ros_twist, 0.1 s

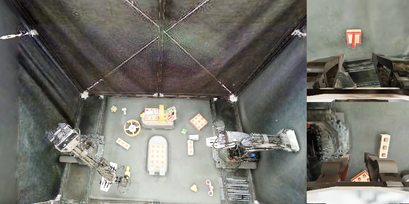R 1 -333 201, -1 0 -100, 0 100 0, 27. L -163 317 67, 8 34 -94, -97 24 0, 52. Camera -219 19 1228, 44 2 -90, 3 -100 0

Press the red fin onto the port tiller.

right_twist: {linear: {x: 0.000, y: 0.000, z: 0.000}, angular: {x: 0.00, y: 0.00, z: 0.00}}
right_gripper: {position: 0.027}
left_twist: {linear: {x: 0.014, y: -0.028, z: -0.012}, angular: {x: 0.00, y: 0.00, z: 0.00}}
left_gripper: {position: 0.053}
